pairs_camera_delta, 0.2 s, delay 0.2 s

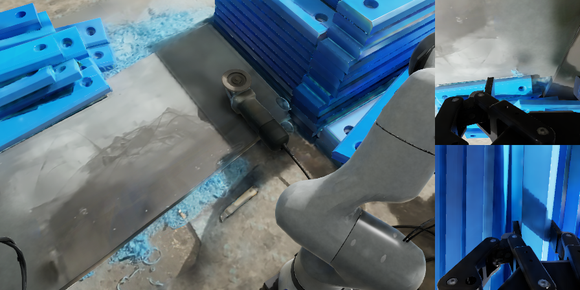R 539 -87 1040, -72 -43 54, -15 -67 -73, 34. L -460 138 598, -23 17 96, -87 40 -28, 88. Camera 937, 0 -56 -83

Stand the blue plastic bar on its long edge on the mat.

R: position x=-15 y=+0 z=-26 rotation rx=-5.1 ry=+5.3 rz=-1.1 grip=-34
